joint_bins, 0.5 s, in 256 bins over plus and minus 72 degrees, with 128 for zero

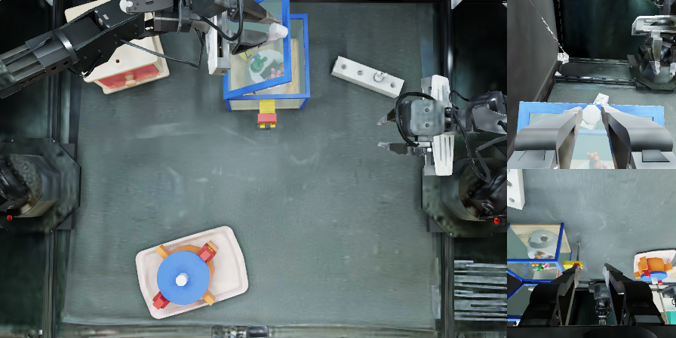R joints -45 -42 51 34 55 -59, 95 -230 196, -1 63 -77, -100 -2 -1, 29. L joints 39 9 14 -94 33 105, 252 -35 255, 5 -96 -27, -100 -6 3, 18. Camera 0 -2 870, 5 0 -100, 1 -100 0

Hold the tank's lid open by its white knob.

126 126 128 128 131 127 122 119 148 89 219 141 39 0
